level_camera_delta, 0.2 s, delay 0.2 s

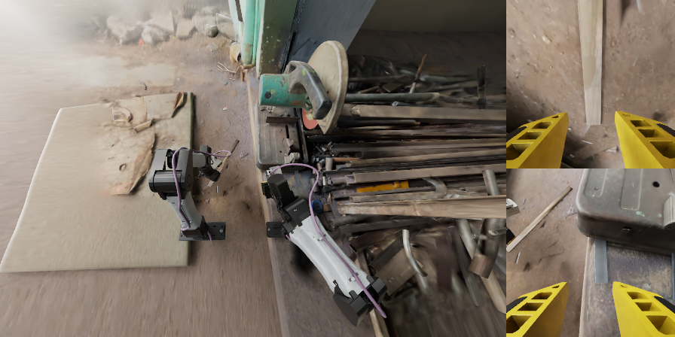R 111 642 172, -14 77 62, 97 0 22, 45. L -214 836 262, 0 100 2, 89 1 -45, 49. Camera 886, 4 94 35, 100 -4 0

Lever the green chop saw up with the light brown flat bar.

R500500500500500500499 L500501497499500500499
